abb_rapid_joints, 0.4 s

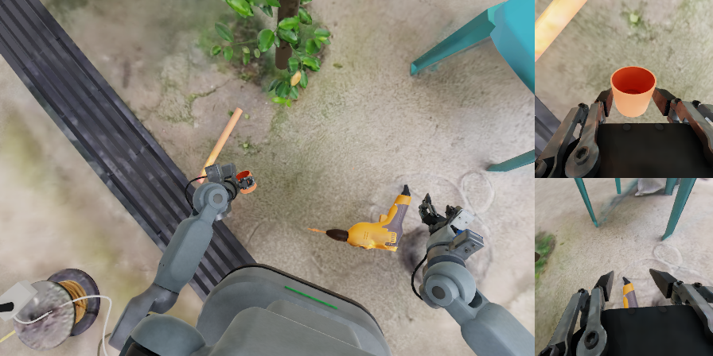R joints -44 28 -37 117 89 4 53, 419 -247 235, 65 -2 -76, -19 -97 -14, 66. L joints 87 -66 -32 -96 -78 42 -40, 292 330 63, 27 -5 -96, 55 -81 20, 61. Camera 281 95 1189, 4 14 -99, 34 -93 -12
T_ROB_R: MoveAbsJ [-44.2,27.5,-36.6,116.7,88.9,3.7,52.5], vmax, fine, tool0;
T_ROB_R: g_MoveTo 65.6;
T_ROB_L: MoveAbsJ [86.6,-65.8,-32.3,-95.7,-77.8,42.1,-39.5], vmax, fine, tool0;
T_ROB_L: g_MoveTo 60.9;

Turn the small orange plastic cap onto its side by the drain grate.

T_ROB_R: g_MoveTo 65.8;
T_ROB_L: MoveAbsJ [76.8,-62.0,-28.0,-90.3,-105.5,41.8,-63.0], vmax, fine, tool0;
T_ROB_L: g_MoveTo 19.8;
